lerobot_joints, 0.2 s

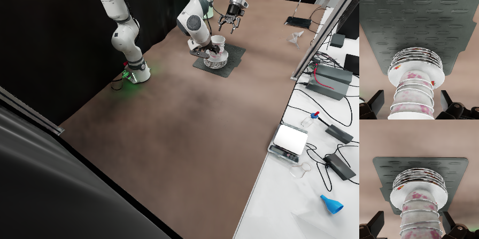R joints 22 -3 0 -141 57 138 65, 439 -248 196, 0 62 -79, -100 -1 -1, 88. L joints -38 17 -10 -119 -55 153 -91, 429 0 196, 1 -61 -79, 100 2 -1, 88. Camera 850 -1139 860, -36 42 -83, 83 55 -8
{"right_j1.pos": 21.7, "right_j2.pos": -2.8, "right_j3.pos": 0.0, "right_j4.pos": -141.0, "right_j5.pos": 57.5, "right_j6.pos": 137.7, "right_j7.pos": 64.6, "right_grip.pos": 100, "left_j1.pos": -38.1, "left_j2.pos": 16.8, "left_j3.pos": -10.4, "left_j4.pos": -118.6, "left_j5.pos": -55.4, "left_j6.pos": 153.4, "left_j7.pos": -91.5, "left_grip.pos": 99}

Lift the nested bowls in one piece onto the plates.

{"right_j1.pos": 21.2, "right_j2.pos": -4.3, "right_j3.pos": 0.1, "right_j4.pos": -142.1, "right_j5.pos": 54.4, "right_j6.pos": 137.0, "right_j7.pos": 67.0, "right_grip.pos": 100, "left_j1.pos": -38.5, "left_j2.pos": 16.3, "left_j3.pos": -9.9, "left_j4.pos": -119.1, "left_j5.pos": -53.3, "left_j6.pos": 153.3, "left_j7.pos": -93.4, "left_grip.pos": 100}
